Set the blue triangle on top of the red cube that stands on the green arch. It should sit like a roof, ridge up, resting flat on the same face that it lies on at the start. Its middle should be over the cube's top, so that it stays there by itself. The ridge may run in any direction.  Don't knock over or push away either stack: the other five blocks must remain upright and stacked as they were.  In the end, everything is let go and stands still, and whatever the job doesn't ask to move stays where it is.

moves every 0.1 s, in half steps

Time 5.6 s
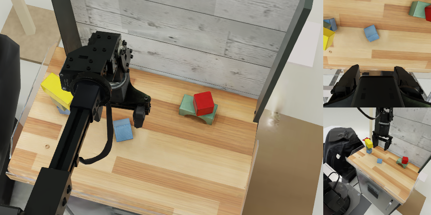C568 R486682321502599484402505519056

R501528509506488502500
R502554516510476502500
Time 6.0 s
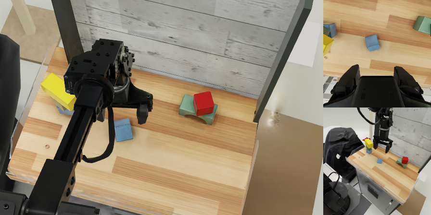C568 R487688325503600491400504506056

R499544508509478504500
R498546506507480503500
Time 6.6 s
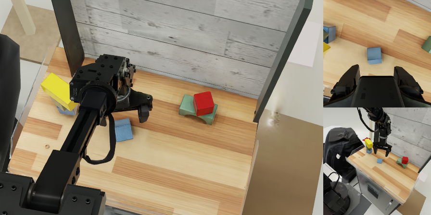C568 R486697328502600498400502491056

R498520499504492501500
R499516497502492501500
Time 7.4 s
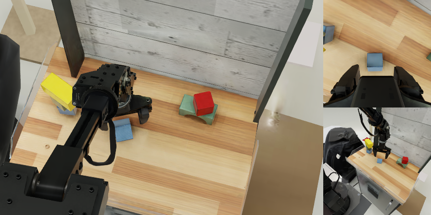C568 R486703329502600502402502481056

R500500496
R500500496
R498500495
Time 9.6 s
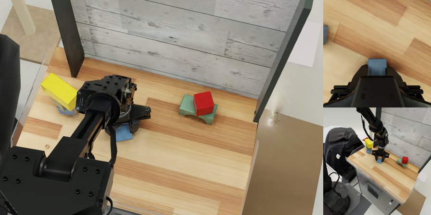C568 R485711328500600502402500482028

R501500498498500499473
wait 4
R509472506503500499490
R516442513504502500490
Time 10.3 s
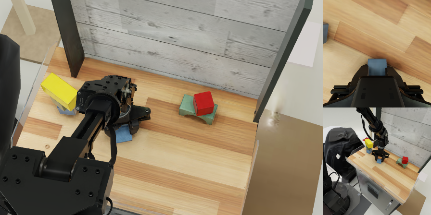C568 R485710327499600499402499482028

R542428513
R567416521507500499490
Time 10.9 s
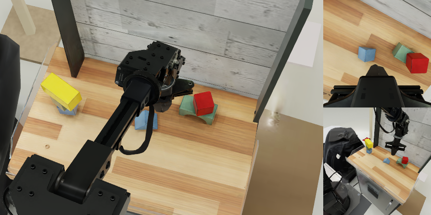C568 R503693332499600502402499482000

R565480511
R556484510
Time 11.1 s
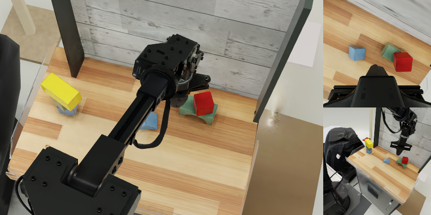C568 R509692333499600502402499482000

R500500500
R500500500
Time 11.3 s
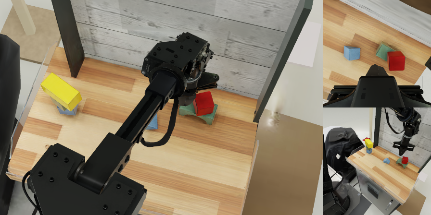C568 R511692333499600502401499483000

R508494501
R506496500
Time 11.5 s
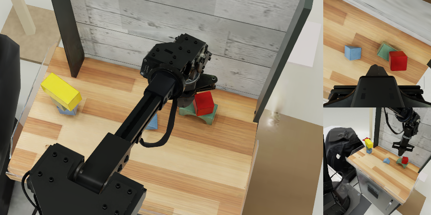C568 R510692333498600501401499484000

R502496501
R486490498500482500519
R470486494500466500519
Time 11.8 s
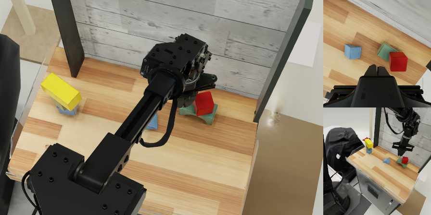C568 R510692333499600501403499477011

R472492495503464499532
R474496500503464497520
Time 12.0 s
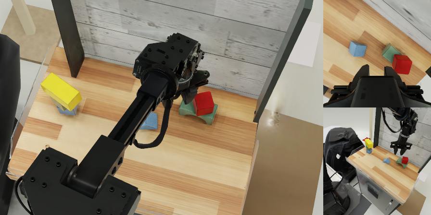C568 R507692332498600501407499464031

R477502499503464499530
R476504501503464499521
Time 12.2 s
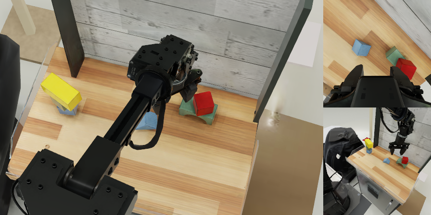C568 R505692332498600501412499453049

R479504498503464499511
R481504499503462499500
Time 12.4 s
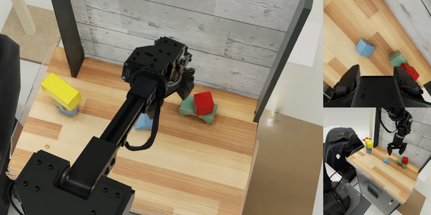C568 R503693332498600501419499441055

R483506500501462496500
R483506500501464496500
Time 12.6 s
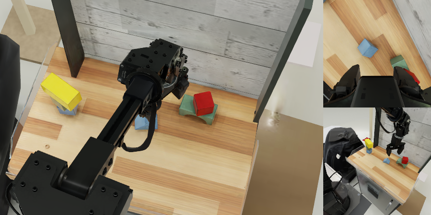C568 R502694332499600501427499432055

R480506501503464499500
R482506501503464499500
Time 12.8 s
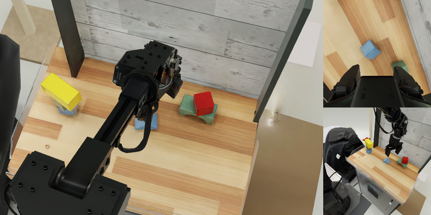C568 R501695332499600501434500425055

R485512500500464500500
R486516498500464500500
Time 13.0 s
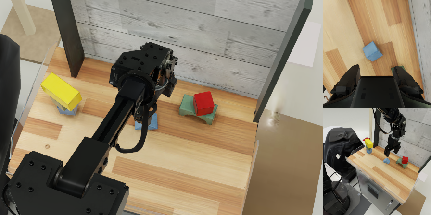C568 R499696332499600501447500415055

R486516498500464500500
R486512498500464500500
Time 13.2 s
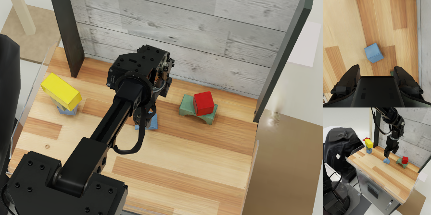C568 R498697332499600501455501411055

R487512499500462500500
R487514499500464500500
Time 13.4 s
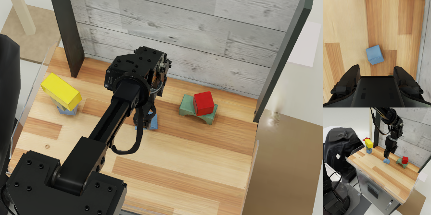C568 R497698332499600501471501404055

R492510499500480500500
R492508499501478498500
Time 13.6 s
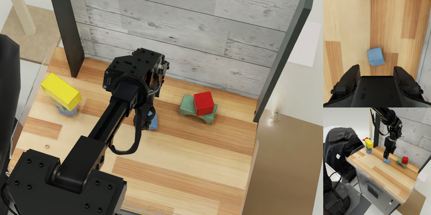C568 R497699332499600501475501403055

R492512499501468498500
R492510499500478500500
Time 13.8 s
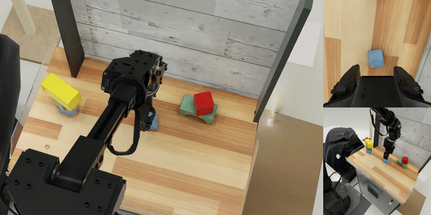C568 R496700332499600502486502401055

R496510499500478500500
R496512500502470501500
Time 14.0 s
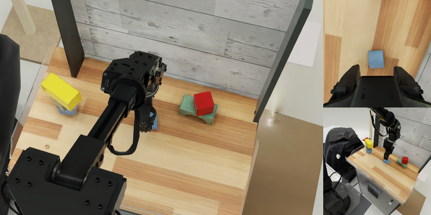C568 R496701332499600502496502400055

R496510499500480500500
R496504499500494500500
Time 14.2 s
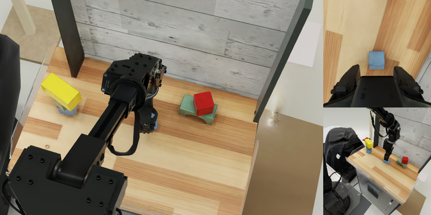C568 R496702332499600502501502400055

hold
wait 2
R500514496499498497500
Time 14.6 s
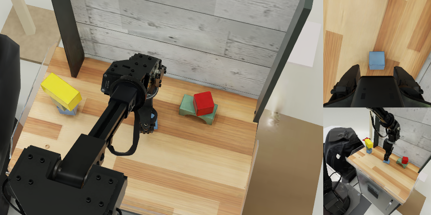C568 R496703332499600502501502400055

R504524495
R502526494
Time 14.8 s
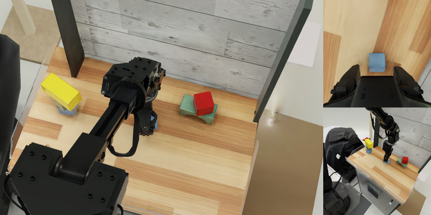C568 R496705332499600502501502400055

R501516496499500497500
R501512498
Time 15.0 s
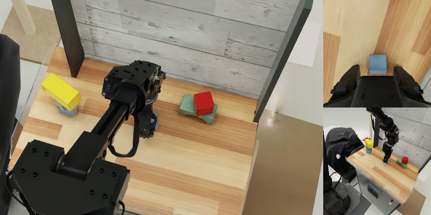C568 R496706332500600502501502400055

R498512499
R496516499498498499500
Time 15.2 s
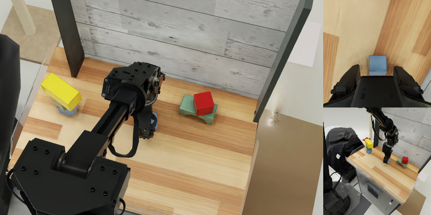C568 R496707332500600502502502400055

R496514500
R498514499
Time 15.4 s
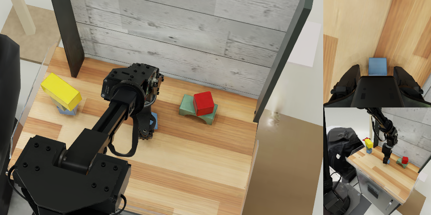C568 R495709332500600501502501400055

R501514498
R503508499499498497460
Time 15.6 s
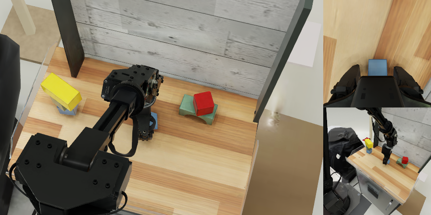C568 R495710332500600501503501400049

R501504498499498497460
R501502498500500500460
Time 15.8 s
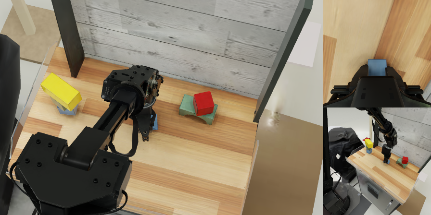C568 R495710332501600501503501400028

R500500500500500500473
R500500500500500500473
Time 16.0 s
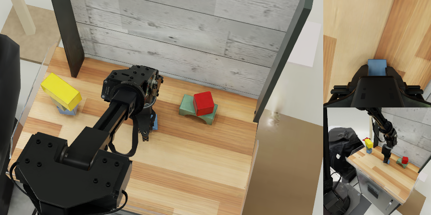C568 R495710332501600501503501400028

R500500500500500500473
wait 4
R502472505503492499490
R504442512503482499490
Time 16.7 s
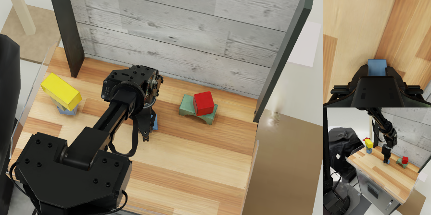C568 R495709331500600500506500400028

R525424508503476499490
R547412506505474498490
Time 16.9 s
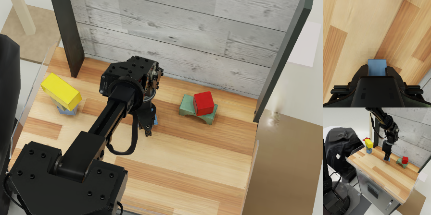C568 R495705331500600499516499401028

R565422505504470500490
R580434504503470499490
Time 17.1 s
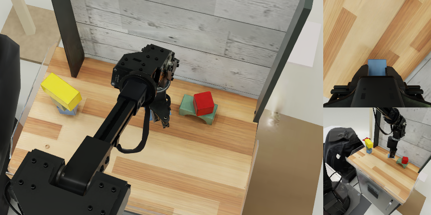C568 R500697332500600500529500404028

R575456507503476499490
R563472508503484499490
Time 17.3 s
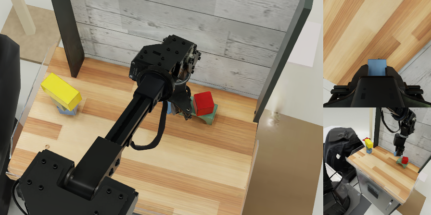C568 R509691333501600502540502408028

R551482508500488500490
R541488506499490502490
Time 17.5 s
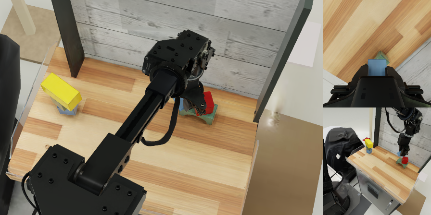C568 R513690334500600502545501410028

R533494505500492500490
R529498503500494500490
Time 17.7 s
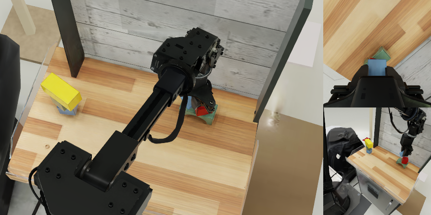C568 R515690335501600502547501412028

R523502503500494500490
R521500502500496500490
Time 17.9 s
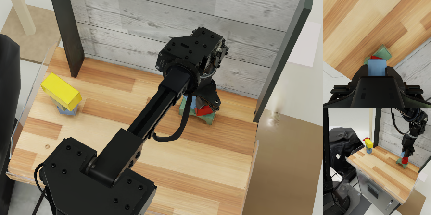C568 R517691335500600502550501413028

R517500500
R516500502503496499490
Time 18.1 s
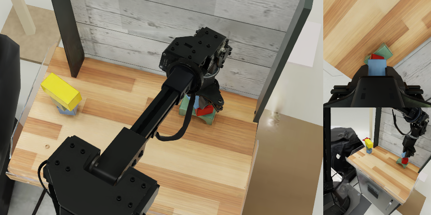C568 R518691335500600502551501414028

R514504503
R513504505503498499490
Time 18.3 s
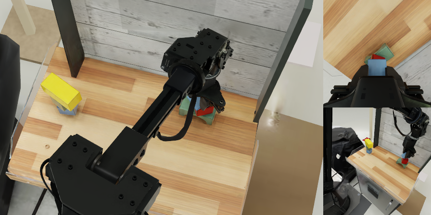C568 R518692335500600501552501415028

R512500503
R510496502
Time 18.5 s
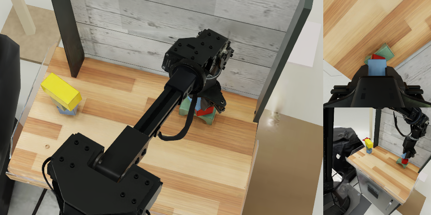C568 R519693335500600501553501415028

R509496504
R509494504
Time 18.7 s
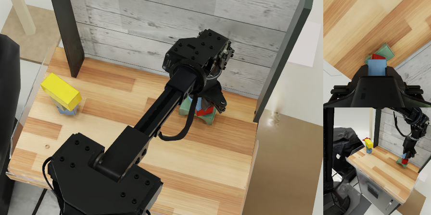C568 R519693335500600501552501415028

R508494501
R508494501
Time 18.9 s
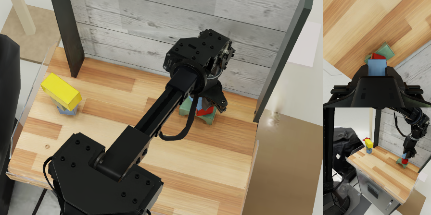C568 R519693335500600501552501415028

R506494502
R504496501
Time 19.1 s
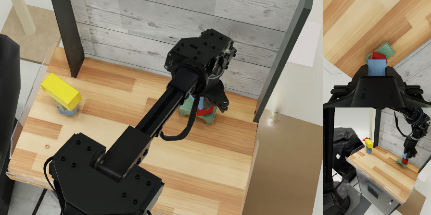C568 R520692335501600502552501415028

hold
hold
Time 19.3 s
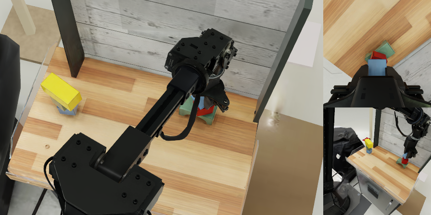C568 R520692335501600502552501415028

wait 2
R499506497
R495512496
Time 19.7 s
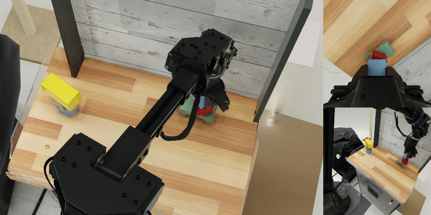C568 R520692336501600503552502415028

R496516494497500501490
R497516492
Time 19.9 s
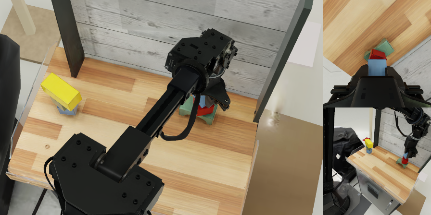C568 R520692336502600504552502415028

R494514493
R496516494
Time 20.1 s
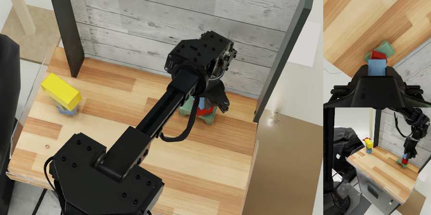C568 R520693336502600504552502415028

R496516494
R496514494
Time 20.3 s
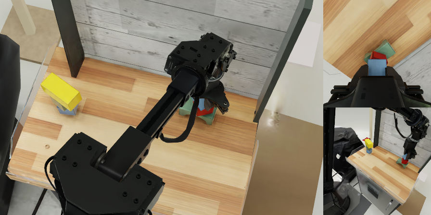C568 R520694336502600504552502415028

R496510494
R497508497
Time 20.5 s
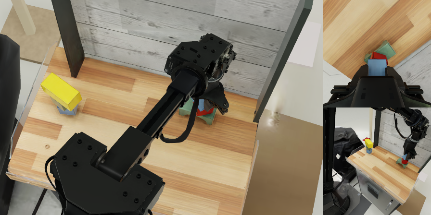C568 R520695335502600503552502415028

R497508497
R497506497
R497506497
R497504497
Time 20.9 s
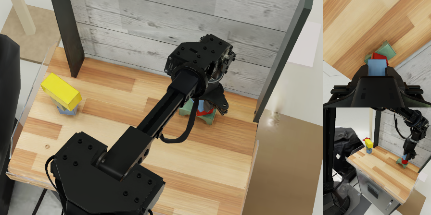C568 R520695335501600503552502415028

R499504497
hold
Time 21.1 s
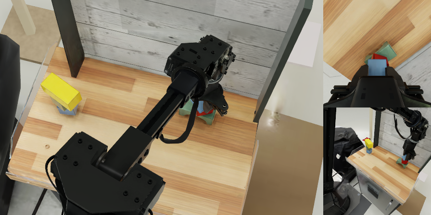C568 R520695335501600503552502415028

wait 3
R500500500500500500515
R500500500500500500515
